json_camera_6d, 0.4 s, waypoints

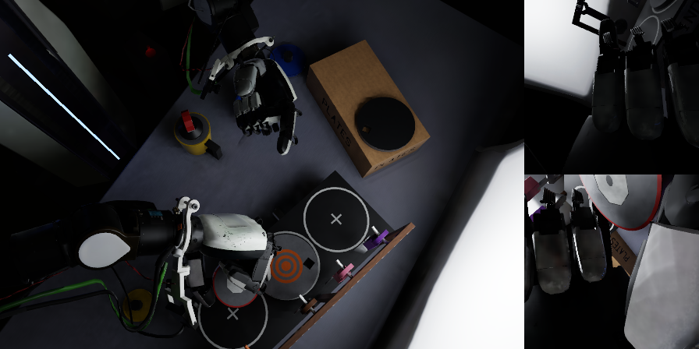R -38 173 658, -5 42 91, -92 33 -20, 70, tips 42 118 71, 45 22 78, 22 74 7, 36 73 -8, 46 74 -26. L -1 -82 659, 41 37 -83, 48 69 54, 91, tips 43 -127 68, 42 -7 73, 24 -71 8, 36 -69 -6, 50 -67 -21. Camera 833, 0 -28 -96
{"right": {"position": [-0.038, 0.173, 0.658], "rotation": [0.382, 0.846, -0.372, -0.923, 0.328, -0.200], "gripper": 0.070, "thumb": [0.042, 0.118, 0.071], "index": [0.045, 0.022, 0.078], "middle": [0.022, 0.074, 0.007], "ring": [0.036, 0.073, -0.008], "little": [0.046, 0.074, -0.026]}, "left": {"position": [-0.001, -0.082, 0.659], "rotation": [-0.778, 0.620, -0.103, 0.479, 0.691, 0.541], "gripper": 0.091, "thumb": [0.043, -0.127, 0.068], "index": [0.042, -0.007, 0.073], "middle": [0.024, -0.071, 0.008], "ring": [0.036, -0.069, -0.006], "little": [0.050, -0.067, -0.021]}}

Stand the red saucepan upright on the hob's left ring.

{"right": {"position": [-0.018, 0.106, 0.656], "rotation": [0.403, 0.886, -0.227, -0.895, 0.330, -0.300], "gripper": 0.026, "thumb": [0.042, 0.118, 0.072], "index": [0.045, 0.022, 0.078], "middle": [0.022, 0.074, 0.007], "ring": [0.036, 0.073, -0.008], "little": [0.046, 0.074, -0.026]}, "left": {"position": [-0.002, -0.051, 0.663], "rotation": [-0.788, 0.604, -0.118, 0.497, 0.737, 0.458], "gripper": 0.095, "thumb": [0.043, -0.126, 0.068], "index": [0.042, -0.008, 0.073], "middle": [0.024, -0.071, 0.008], "ring": [0.036, -0.069, -0.006], "little": [0.050, -0.067, -0.021]}}
